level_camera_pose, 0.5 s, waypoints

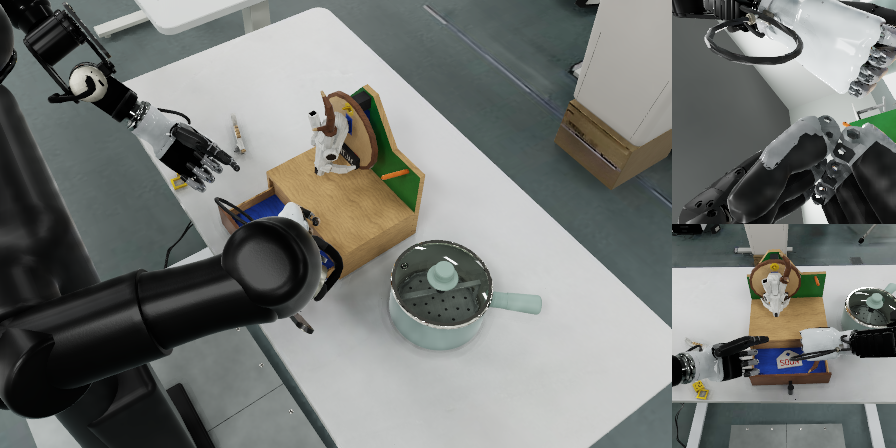R -57 930 611, 6 100 -1, -51 4 86, 14, tips -66 138 177, -68 168 195, -65 125 143, -84 131 130, -103 137 119. L -171 775 691, 90 -17 -41, 31 90 31, 24, tips 38 114 195, 41 172 209, 45 124 154, 66 127 145, 87 134 139. Camera 998, 0 81 59, 100 0 0
R486732403506600499449504586014t500500500i500500500m500500500r500500500l500500500 L457694423590483459531590531024t500500500i500500500m500500500r500500500l500500500

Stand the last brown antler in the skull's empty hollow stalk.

R492711404503598481484519597000 L461695420590482459532589532030t500501500
